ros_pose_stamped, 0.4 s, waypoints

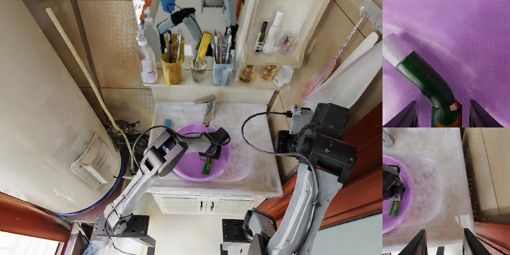R 204 -304 350, 61 -6 -79, -8 -100 1, 32. L 373 -110 -64, 33 -10 -94, -22 -98 2, 45. Camera -121 -35 873, 57 3 -82, 4 -100 -1
right_pose: {position: {x: 0.2040, y: -0.3045, z: 0.3500}, orientation: {x: 0.945, y: -0.038, z: 0.323, w: 0.018}}
right_gripper: {position: 0.0316}
left_pose: {position: {x: 0.3734, y: -0.1104, z: -0.0645}, orientation: {x: 0.979, y: -0.106, z: 0.173, w: 0.031}}
left_gripper: {position: 0.0450}

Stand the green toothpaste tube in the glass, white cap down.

right_pose: {position: {x: 0.2041, y: -0.3045, z: 0.3499}, orientation: {x: 0.945, y: -0.038, z: 0.323, w: 0.018}}
right_gripper: {position: 0.0323}
left_pose: {position: {x: 0.3730, y: -0.1107, z: -0.0657}, orientation: {x: 0.979, y: -0.101, z: 0.172, w: 0.032}}
left_gripper: {position: 0.0299}
